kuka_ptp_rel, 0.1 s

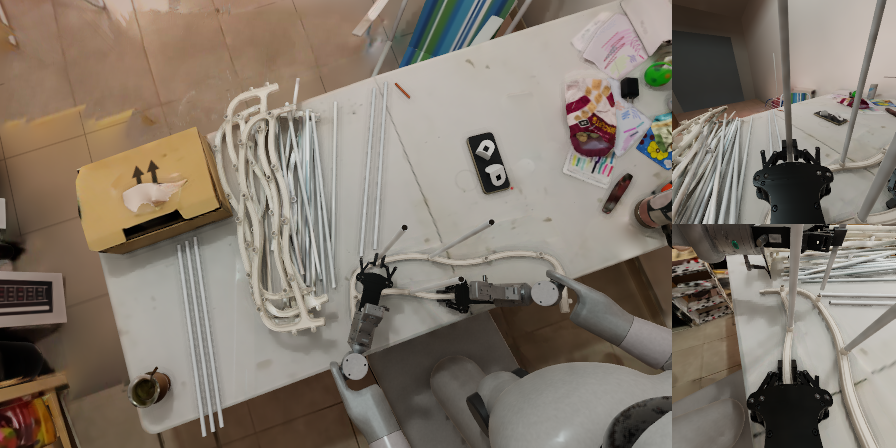R joints -21 28 -27 -103 -1 9 30, 271 -13 16, 39 75 -53, 89 -46 -1, 15. L joints 14 14 5 -87 -14 -18 -37, 429 105 134, 75 -66 1, -66 -75 0, 10. Camera 366 258 1231, 17 -9 -98, -46 -89 0

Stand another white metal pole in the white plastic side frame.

R: GRIP(0.0)
L: PTP_REL {A1 -0.26, A2 -0.11, A3 0.04, A4 1.08, A5 0.02, A6 -0.81, A7 -0.25}
L: GRIP(0.0)
